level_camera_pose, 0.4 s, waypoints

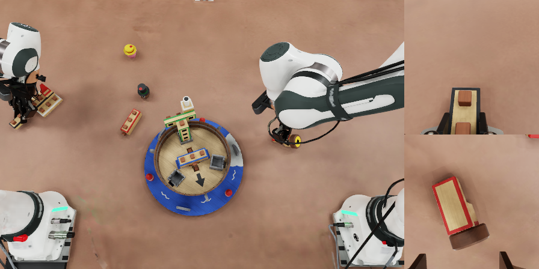R 310 759 256, 41 87 -29, 70 -9 70, 76. L -690 821 348, -43 71 -56, -80 0 60, 32. Camera 849, 0 95 32, 100 0 0
R577690314541587471570491570076 L327705337457571444420500560032

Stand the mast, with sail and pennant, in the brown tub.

R580687312530588463595474515076 L331686338454571446430508571000
